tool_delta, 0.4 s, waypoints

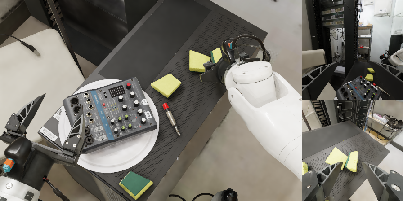R 184 855 516, -10 71 70, 96 -11 25, 51. L -173 652 295, 33 0 94, 94 -6 -33, 79. Camera 902, 0 90 43, 100 0 0

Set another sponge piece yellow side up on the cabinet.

R501498510500501500449
